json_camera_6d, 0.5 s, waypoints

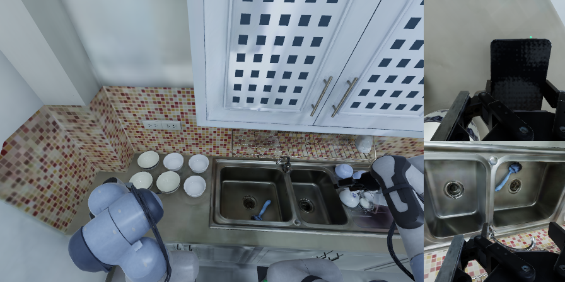R 590 215 855, -32 43 85, -95 -19 -26, 88. L -435 406 1076, 3 65 76, -65 59 -48, 74. Camera 1345, 0 -67 -74
{"right": {"position": [0.590, 0.215, 0.855], "rotation": [-0.050, 0.884, -0.465, -0.946, -0.192, -0.262], "gripper": 0.088}, "left": {"position": [-0.435, 0.406, 1.076], "rotation": [0.761, 0.480, -0.437, -0.648, 0.590, -0.481], "gripper": 0.074}}

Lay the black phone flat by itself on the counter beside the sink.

{"right": {"position": [0.590, 0.215, 0.855], "rotation": [-0.052, 0.883, -0.467, -0.945, -0.195, -0.263], "gripper": 0.088}, "left": {"position": [-0.464, 0.440, 1.121], "rotation": [0.751, 0.500, -0.432, -0.661, 0.555, -0.506], "gripper": 0.034}}
